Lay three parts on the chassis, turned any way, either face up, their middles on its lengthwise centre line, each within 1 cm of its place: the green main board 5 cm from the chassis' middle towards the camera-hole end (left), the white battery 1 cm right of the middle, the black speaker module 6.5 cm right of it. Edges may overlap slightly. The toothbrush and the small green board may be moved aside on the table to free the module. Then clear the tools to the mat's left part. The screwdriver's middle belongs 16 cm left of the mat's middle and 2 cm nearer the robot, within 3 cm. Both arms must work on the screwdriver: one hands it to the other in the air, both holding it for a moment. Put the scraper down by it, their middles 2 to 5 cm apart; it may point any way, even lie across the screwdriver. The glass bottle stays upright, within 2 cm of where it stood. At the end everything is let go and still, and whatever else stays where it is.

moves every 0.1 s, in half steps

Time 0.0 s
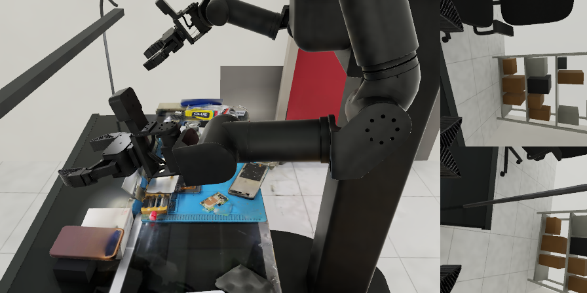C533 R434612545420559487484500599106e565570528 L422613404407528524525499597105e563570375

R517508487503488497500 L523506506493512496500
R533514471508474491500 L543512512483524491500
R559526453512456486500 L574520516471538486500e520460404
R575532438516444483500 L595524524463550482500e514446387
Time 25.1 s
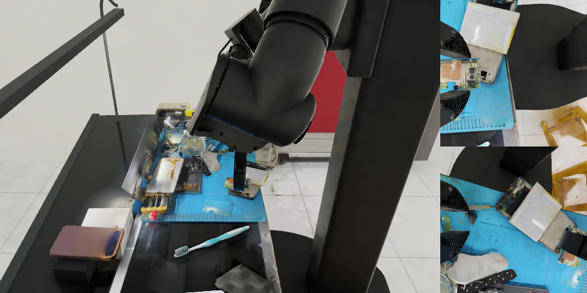C533 R513648477500593464402493483025e561552558 L516648429500600500483500401044e515553349

R442498565479570494500 L528504523498556501490
R449498559479566494500 L515520514498534501490
R453502558482562495500 L504534507501516502490e501514518
R466512546489542497500 L499532498e509510508
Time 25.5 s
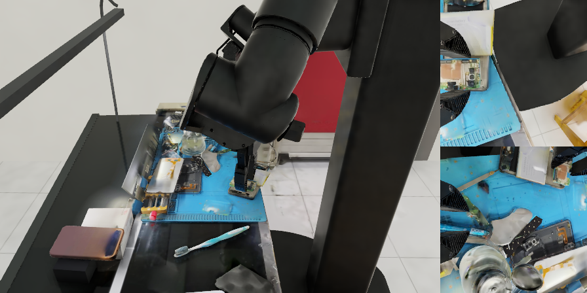C533 R503647487485588454404499528025e570548560 L519652432499600500461500408044e512555354

R478522530493526498500 L502522499
R489514512496514499500 L498510501500500500514
R495506506 L498504501500500500507
L498482501500500500505
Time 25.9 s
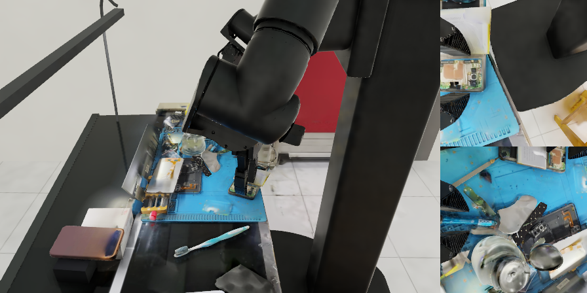C533 R502650490482587453407500536025e572548559 L519653432500600500461500408051e512556354

R496500501 L498462501
R496500501 L496452501
R496500499 L496452501
L498472501
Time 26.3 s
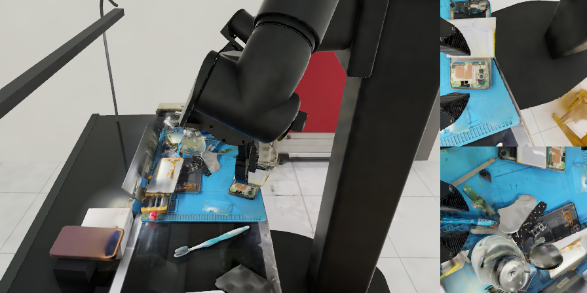C533 R501650490482587453407500536025e572548559 L519644432500600500461500408051e512554352

L496492501
L497500497
L497500497
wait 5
R501514502
R501528502
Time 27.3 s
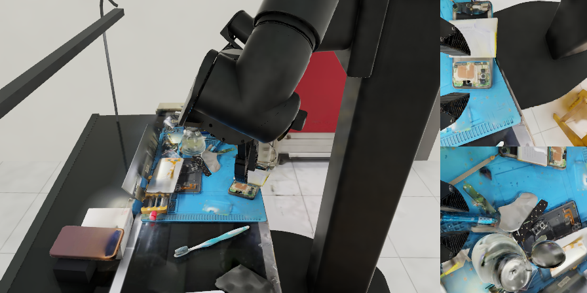C533 R501651490481587453407500537025e572549559 L519644432500600500461500408051e512554352

R504528501
R504522499
R501512498500500500495
R503504497500500500495
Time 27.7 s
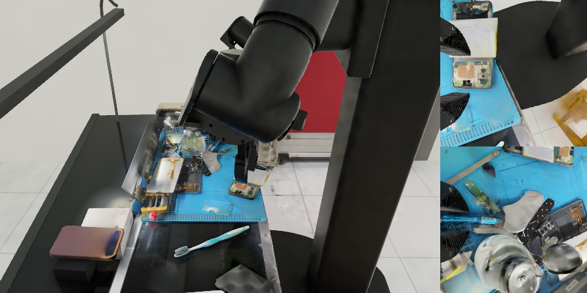C533 R501655490481587454407500537023e572550557 L519644432500600500461500408051e512554352

R503500497500500500494
R503500497499500498494
R503500497499498498494
R504500499500498500494
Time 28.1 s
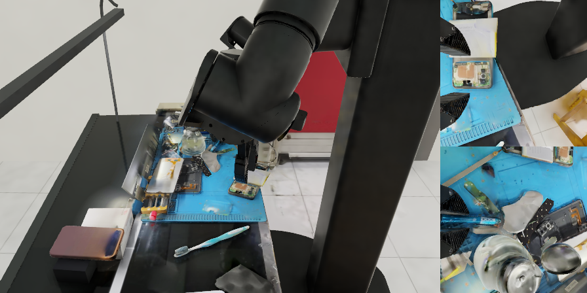C533 R501655490482587453407500537016e572551557 L519644432500600500461500408051e512554352

R502500499500500500494
R502500501500500500494
R500500500500500500495
R500500500500500500495
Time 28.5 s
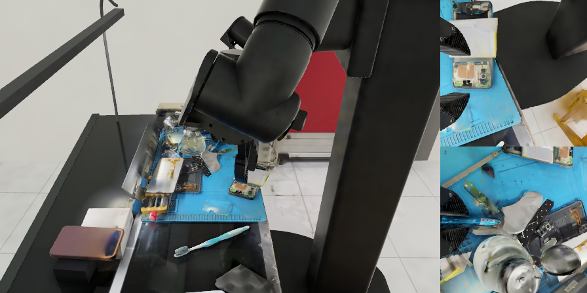C533 R501655490482587453407500537014e572550557 L519644432500600500461500408051e512554352

R500500500500500500495
R500492500500500500507
R500484500
R498464501
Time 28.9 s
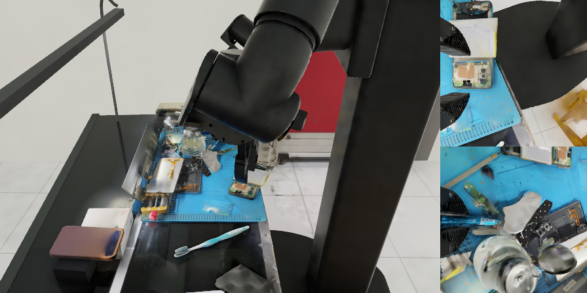C533 R501653490482587454407500537014e572550558 L519644432500600500461500408051e512554352

R498450501
R498466499
R499488498
hold
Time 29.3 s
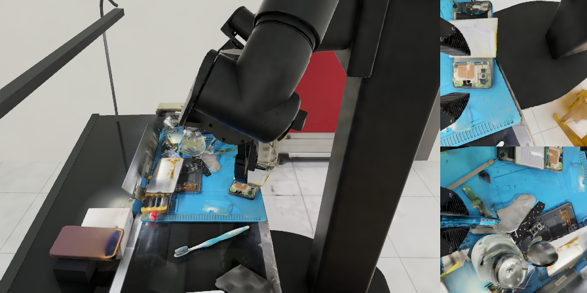C533 R501648490482587454407500537014e573547560 L519644432500600500461500408051e512554351

hold
hold
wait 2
R498492480500500500490 L495498504503486495482
R496486459 L492496509505470490482
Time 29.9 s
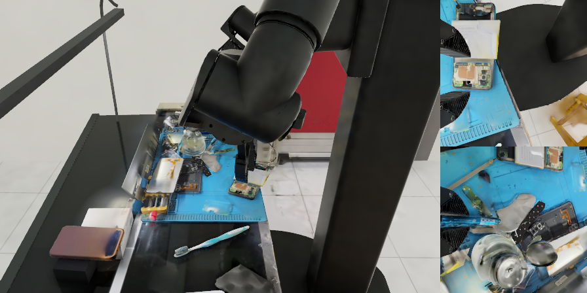C533 R501647488482587454407500537014e572548559 L518643432502600501468502405043e512553351

R499478421498490501490 L484494511508452485486
R504478401498482501490 L481492514511440482495
R509480389496474501490 L475490516513432480500
R513486390496468501490 L478488517514430477500
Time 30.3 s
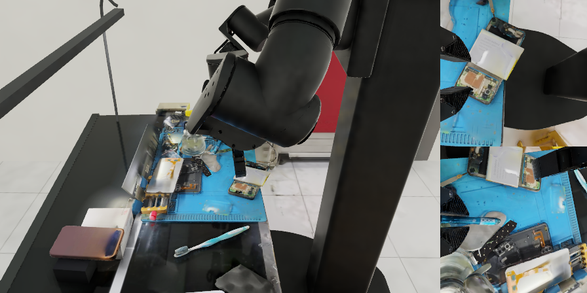C533 R503644470489587452403500523014e567555553 L514642436513598514514512402034e518552346

R512492413498474501490 L476488518512428478500
R509496439500482500490 L476488518512428478500
R504500470500490500490 L479488519514428477500
R500500487 L477488515514428477500
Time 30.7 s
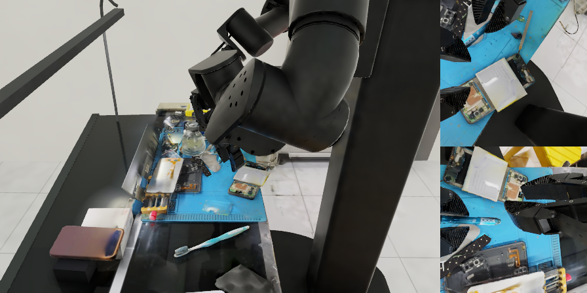C533 R504643460494587451401500512014e561560549 L509639440517593532564514425034e525552343

L477488515514428477500
L476488518514428477500e558514499
L478490517512432478500e560518505
L482490518513436480500
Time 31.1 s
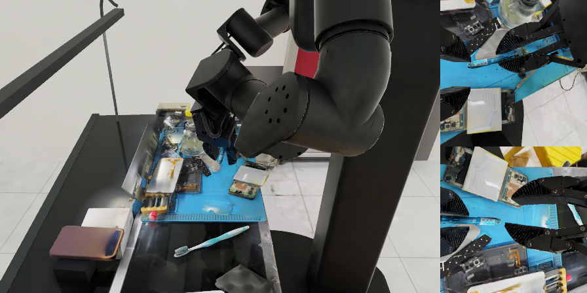C533 R504643460494587451401500512014e561560549 L504637443511587548594506468034e535555342

L486490515510452485500
L491492511507464488500
L494494508505482494500
L499498504
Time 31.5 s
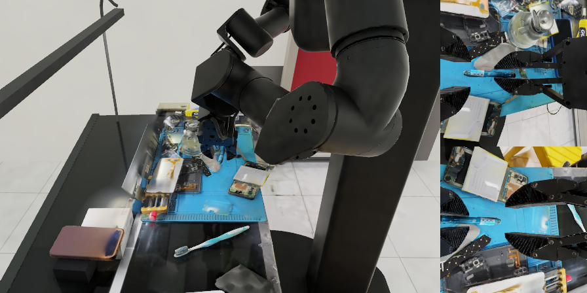C533 R504643460494587450401500512014e561560549 L502636445506584554599501488034e541557344

hold
hold
hold
L499512511
L501524523
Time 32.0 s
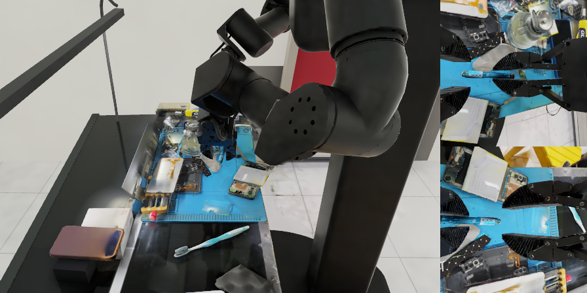C533 R504643460494587450401500512014e561560549 L502637446506584554599501488034e541558345

L503528530
L505530530
L502526522
L503520516
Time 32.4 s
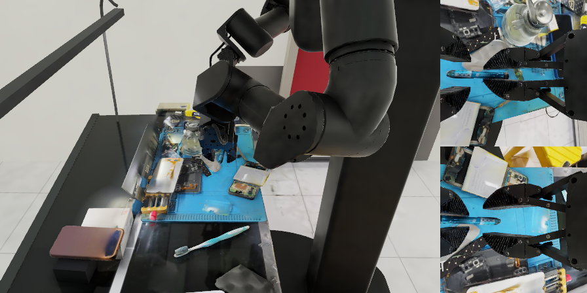C533 R504643460494587450401500512014e561560549 L503643451506584554599500488034e541561350

L500510508500500500466
L501502504500502500466
L500500500500502500477
L500500500500500500489
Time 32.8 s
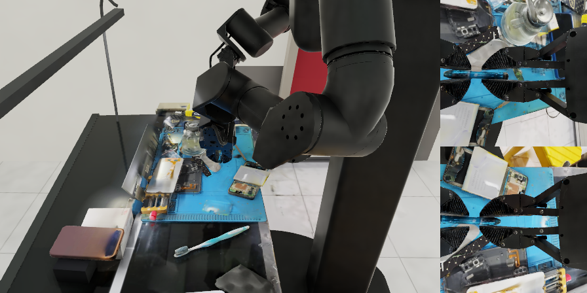C533 R504643460494587451401500512014e561560549 L503643452506584554599500488012e541562351

L501500502500500500489
L501500502500500500489
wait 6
R500498500500500500514
R500498500500500500513
R500500500500500500511
R500500500500500500505
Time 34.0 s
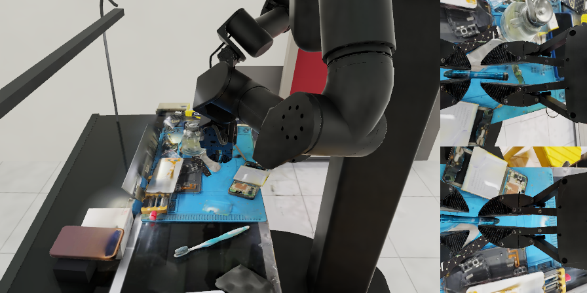C533 R504643460494587450401500512025e561560549 L503643452506584554599500488012e541562351

hold
hold
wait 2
R503486512500498500500 L493504477500498500490
R507472525500496500500 L489506457500496500490
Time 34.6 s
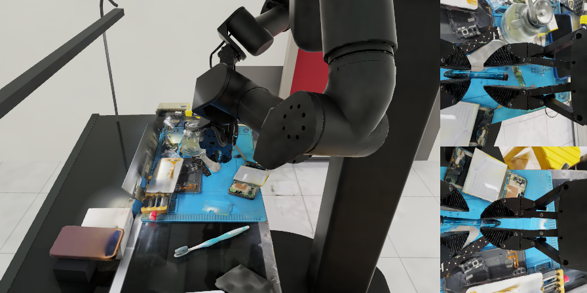C533 R505641461495586450401500511026e561558551 L502643450506584555599501488012e541560349

R528494546502478501495 L480514420498492501490
R550522556504458501495 L478516404498490501490
R559542566508452500500 L472522385496488499490
R559546566506452500500 L473520383498488499490
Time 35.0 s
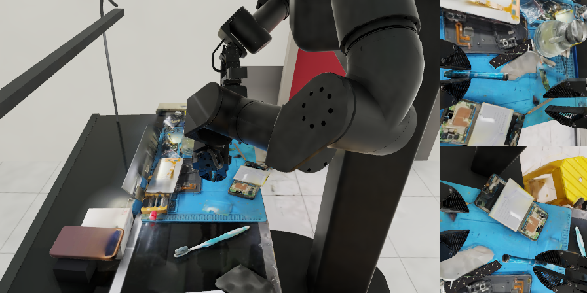C533 R515644470509587452402499481022e559551559 L498646431502584555600500495012e543552339

R541546546504468499500 L474520393498488501490
R522544531504484499500 L479520410498490501490
R508524512502492501500 L490528447
R501508504 L496536472
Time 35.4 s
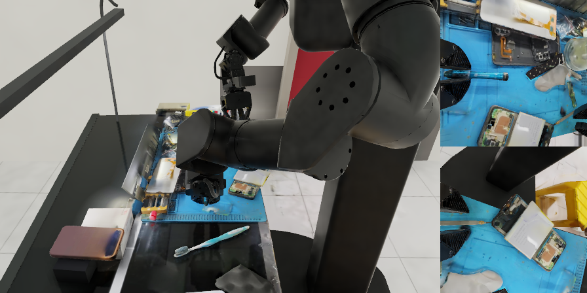C533 R520651476514588455405500470022e557549561 L494651416499584554600501500012e544546334

L500530492
L499522498
L500512500500500500514
L502504499500500500513
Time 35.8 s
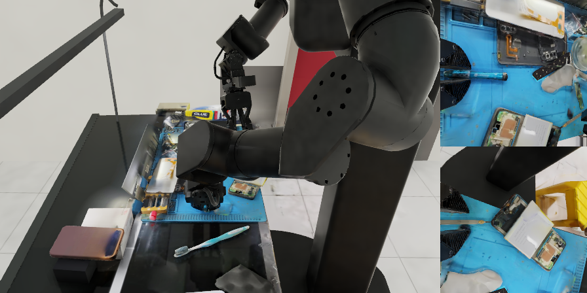C533 R519651476514588455405500470022e557549561 L494654416499584554600501501017e544547335

L500484494500500500511
L500466487
L498454471498504501540
L499452461496508501540
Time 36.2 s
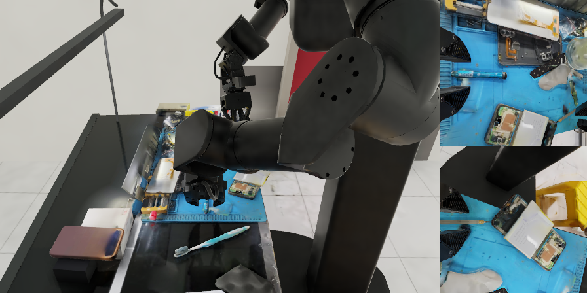C533 R519651476514588455405500470022e557550561 L494647412500584554600501499042e543542331

L495458441496514501532
L496462430496520499514
L493474435494516500500
L493480450496512501500
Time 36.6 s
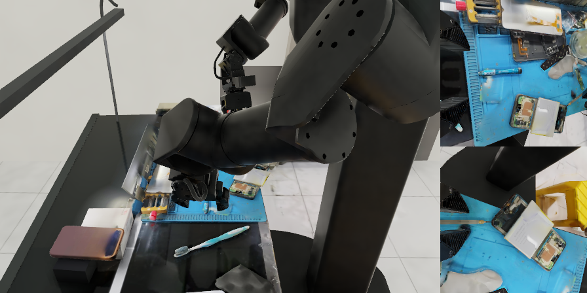C533 R519651476514588455405500470022e557550561 L493640401506585552599501487064e540532325

L496490474498506501500
L498500488
hold
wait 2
R500506500
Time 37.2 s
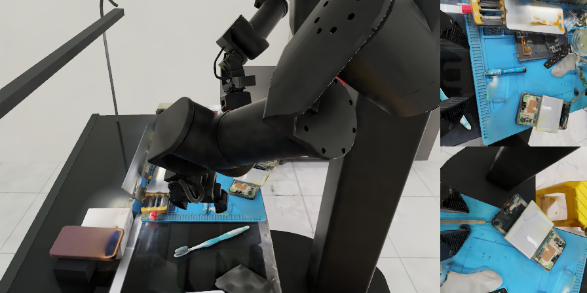C533 R519651476514588455405500470022e557550561 L492640398507586551599501485065e539530324

R500512500
R501514502
R499514502
R498512501
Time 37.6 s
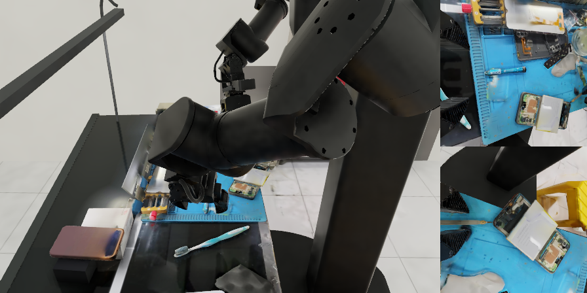C533 R519654476514588455405500470022e557551560 L493640398507586551599501485065e539530324

R498510501
R500508500
R500508500
R500508500
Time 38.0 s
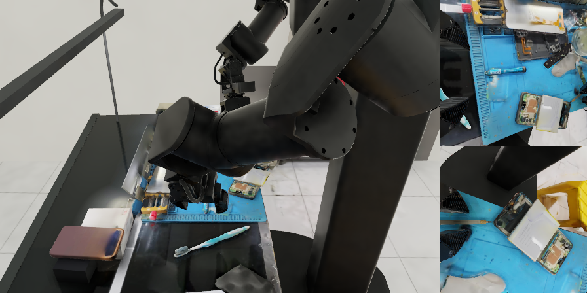C533 R519655475514588455405500469022e557551560 L493640398507586551599501485065e539530324

R500500500
R500500500
hold
hold
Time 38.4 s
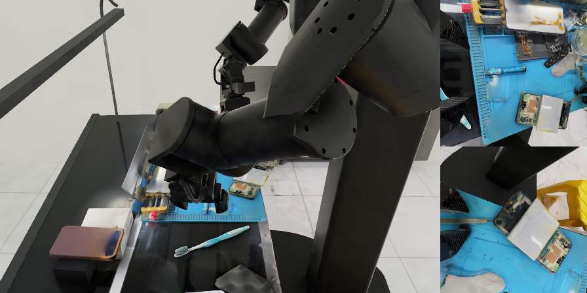C533 R519655475514588455405500470022e557551559 L493640398507586551599501485065e539530324

R502500499500500500479
R502500499500500500479
R500500500500500500487
R500500500500500500495
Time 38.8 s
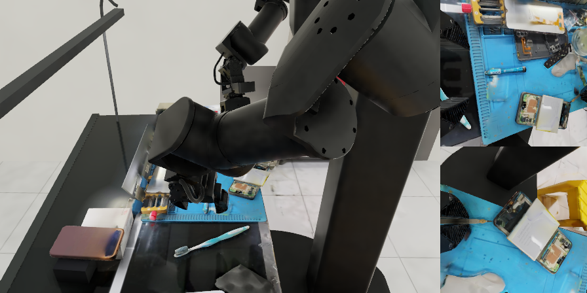C533 R519655475514588455405500469006e557551560 L493640398507586551599501485065e539530324

R500500500500500500495
R500500500500500500495
R499492504
R497484509
R497466509
R496452507
